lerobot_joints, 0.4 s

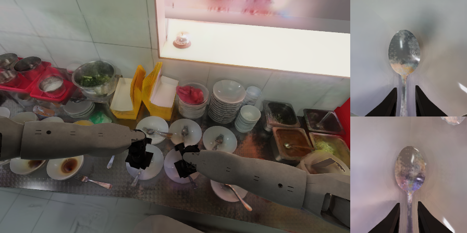R joints -57 -17 103 90 -114 -43 -54, 406 123 53, 9 9 -99, 71 -71 0, 21. L joints 40 68 -85 -107 134 32 -56, 346 317 57, -12 -2 -99, 14 -99 0, 21. Torso joints -79. Base. Head 21 53. Camera 132 78 834, 56 21 -80, 36 -93 1
{"right_j1.pos": -56.8, "right_j2.pos": -16.9, "right_j3.pos": 103.3, "right_j4.pos": 90.5, "right_j5.pos": -113.6, "right_j6.pos": -43.2, "right_j7.pos": -53.7, "right_grip.pos": 24, "left_j1.pos": 40.1, "left_j2.pos": 68.1, "left_j3.pos": -84.8, "left_j4.pos": -107.2, "left_j5.pos": 133.6, "left_j6.pos": 32.0, "left_j7.pos": -55.8, "left_grip.pos": 24, "t1.pos": -78.6, "forward.pos": 0.0, "left.pos": 0.0, "turn_left.pos": 0.0, "pan.pos": 20.7, "tilt.pos": 53.4}

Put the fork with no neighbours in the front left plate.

{"right_j1.pos": -57.1, "right_j2.pos": -18.2, "right_j3.pos": 102.7, "right_j4.pos": 94.9, "right_j5.pos": -113.9, "right_j6.pos": -42.0, "right_j7.pos": -56.1, "right_grip.pos": 25, "left_j1.pos": 40.6, "left_j2.pos": 69.3, "left_j3.pos": -84.7, "left_j4.pos": -110.8, "left_j5.pos": 133.7, "left_j6.pos": 30.6, "left_j7.pos": -56.9, "left_grip.pos": 25, "t1.pos": -78.6, "forward.pos": -0.1, "left.pos": 0.0, "turn_left.pos": 0.0, "pan.pos": 20.7, "tilt.pos": 53.4}
